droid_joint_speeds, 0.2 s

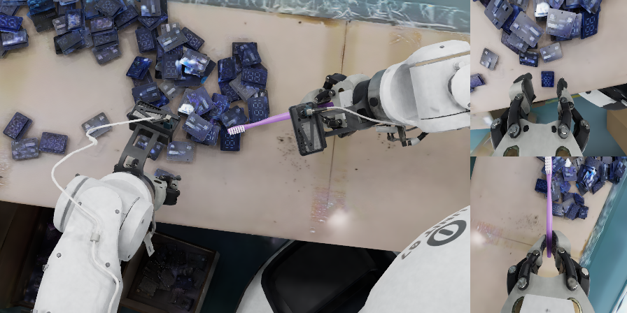R joints -87 -59 60 -122 -80 -30 62, 335 -85 94, 42 41 -81, 89 -35 28, 10. L joints 41 -42 -19 -95 37 -13 -50, 402 167 49, 20 -32 -92, -86 -52 -1, 45. Camera 209 156 1009, 15 -11 -98, -59 -80 0

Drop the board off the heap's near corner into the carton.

[0.00, 0.00, 0.00, 0.00, 0.00, 0.00, 0.00, 1.00, 0.00, -0.01, 0.00, 0.01, 0.00, 0.00, 0.01, 0.62]
